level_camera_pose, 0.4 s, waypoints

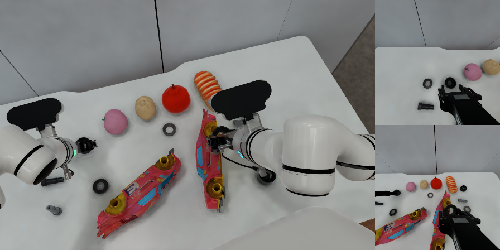R 81 600 275, -19 86 48, 95 5 30, 47. L -279 698 286, -13 90 42, 96 0 29, 57. Camera 748, 0 89 45, 100 0 0
R520650319481586548595505530047 L430674321487590542596500529057

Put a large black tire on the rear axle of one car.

R519650322480585548595506530002 L430676323487590542596500529058
